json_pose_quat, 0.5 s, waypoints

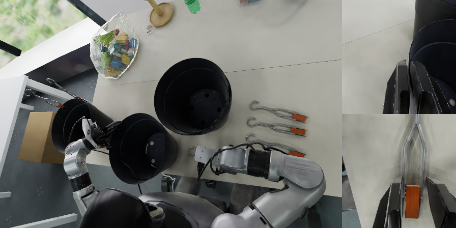R 164 -53 13, 4 31 -95, 99 -10 1, 23. L 240 288 174, 68 -63 -38, -61 -77 18, 3. Camera 155 -204 718, 20 46 -87, 13 -89 -44
{"right": {"position": [0.164, -0.053, 0.013], "rotation": [0.103, -0.733, -0.661, -0.121], "gripper": 0.023}, "left": {"position": [0.240, 0.288, 0.174], "rotation": [0.252, 0.800, -0.227, 0.496], "gripper": 0.003}}

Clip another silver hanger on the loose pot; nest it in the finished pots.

{"right": {"position": [0.164, -0.052, 0.041], "rotation": [0.146, -0.723, -0.658, -0.151], "gripper": 0.000}, "left": {"gripper": 0.000}}
